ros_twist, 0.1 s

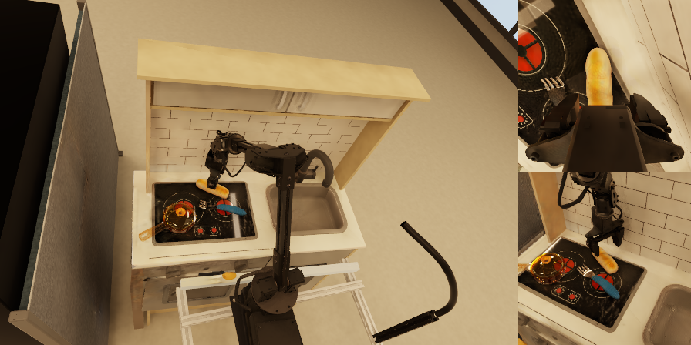R 359 63 57, 1 -1 -100, 88 -47 1, 56. Camera -200 252 856, 56 -31 -77, -18 -95 25

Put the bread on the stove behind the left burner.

twist: {linear: {x: -0.008, y: -0.003, z: -0.031}, angular: {x: 0.00, y: 0.00, z: 0.00}}
gripper: {position: 0.056}
